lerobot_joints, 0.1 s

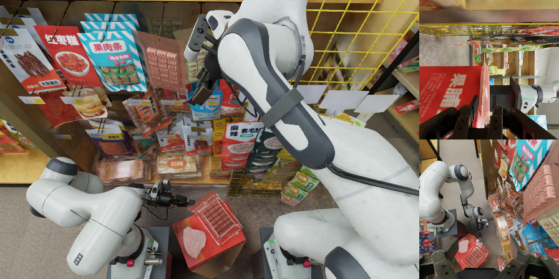R joints 5 -33 21 -112 35 99 -53, 319 54 1154, 10 49 -87, 98 -20 0, 88. L joints -116 -97 155 -116 -16 127 75, 232 93 396, -14 -99 3, 1 3 100, 28. Camera -152 18 1682, 51 -1 -86, 0 -100 1
{"right_j1.pos": 5.1, "right_j2.pos": -32.6, "right_j3.pos": 21.3, "right_j4.pos": -112.1, "right_j5.pos": 34.9, "right_j6.pos": 99.0, "right_j7.pos": -53.2, "right_grip.pos": 100, "left_j1.pos": -115.8, "left_j2.pos": -96.9, "left_j3.pos": 155.2, "left_j4.pos": -116.2, "left_j5.pos": -16.5, "left_j6.pos": 127.2, "left_j7.pos": 74.9, "left_grip.pos": 32}

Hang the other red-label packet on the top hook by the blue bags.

{"right_j1.pos": 5.1, "right_j2.pos": -32.6, "right_j3.pos": 21.3, "right_j4.pos": -112.1, "right_j5.pos": 34.9, "right_j6.pos": 99.0, "right_j7.pos": -53.2, "right_grip.pos": 100, "left_j1.pos": -117.4, "left_j2.pos": -97.0, "left_j3.pos": 154.9, "left_j4.pos": -117.3, "left_j5.pos": -17.4, "left_j6.pos": 130.3, "left_j7.pos": 75.4, "left_grip.pos": 31}
